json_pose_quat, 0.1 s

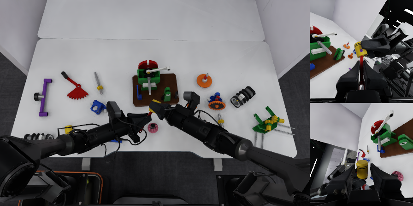R 256 -12 207, 56 76 -33, 16 -49 -86, 43. L 222 23 184, 42 -89 -17, -73 -45 51, 8. Camera -1 3 849, 39 -1 -92, 1 -100 2
{"right": {"position": [0.256, -0.012, 0.207], "rotation": [0.499, -0.811, 0.084, -0.294], "gripper": 0.043}, "left": {"position": [0.222, 0.023, 0.184], "rotation": [0.479, 0.733, -0.218, 0.431], "gripper": 0.008}}

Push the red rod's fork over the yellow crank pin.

{"right": {"position": [0.252, -0.019, 0.209], "gripper": 0.045}, "left": {"rotation": [0.479, 0.733, -0.218, 0.430], "gripper": 0.000}}
